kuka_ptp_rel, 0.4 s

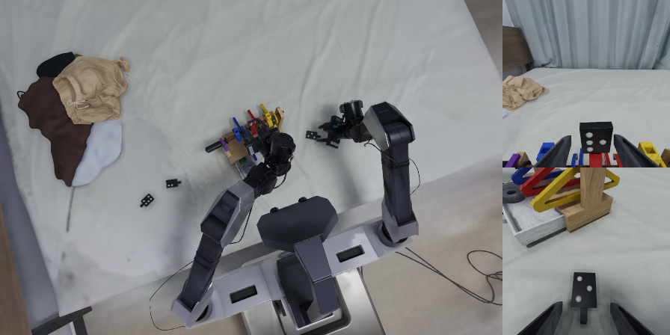R joints -5 127 -51 -24 31 -57, 383 -278 38, 31 48 -82, 85 -52 1, 46. L joints -55 133 -95 -22 62 -17, 446 -26 248, 89 13 -44, 13 -99 -2, 42. Camera 173 82 1302, 14 -5 -99, -34 -94 0

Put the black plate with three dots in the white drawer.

R: PTP_REL {A1 1.07, A2 3.98, A3 -1.46, A4 -2.81, A5 -0.63, A6 0.88}
R: GRIP(43.4)
L: PTP_REL {A1 -1.96, A2 -1.55, A3 1.60, A4 1.84, A5 1.73, A6 -1.64}
L: GRIP(42.8)
